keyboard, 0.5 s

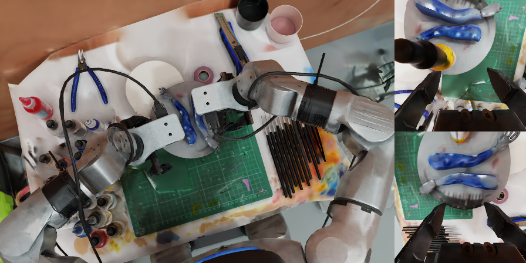R 48 795 171, -34 94 -11, -23 3 97, 71. L -75 794 101, 37 92 14, 39 -1 -92, 82. Camera 866, 0 99 16, 100 0 0

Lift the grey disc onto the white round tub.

R> a18 w16 e1 x1 L> a20 w18 e1
